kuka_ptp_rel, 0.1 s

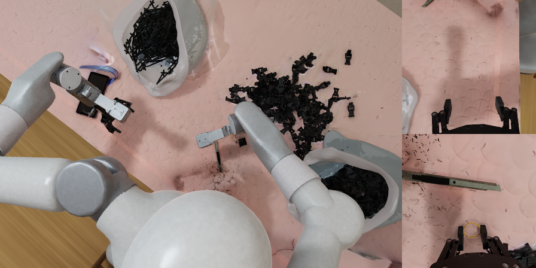R joints 64 -7 -108 -57 -9 11 64, 350 102 19, 0 0 -100, 48 87 0, 26. L joints 74 56 -45 -105 -9 -15 -67, 133 402 130, 9 -49 -86, -98 -20 1, 70. Camera 110 56 1194, 14 12 -98, 66 -75 0

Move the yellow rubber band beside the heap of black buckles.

R: PTP_REL {A1 -0.06, A2 0.05, A3 0.00, A4 -0.07, A5 -0.01, A6 0.09, A7 -0.04}
R: GRIP(24.6)
L: GRIP(70.4)
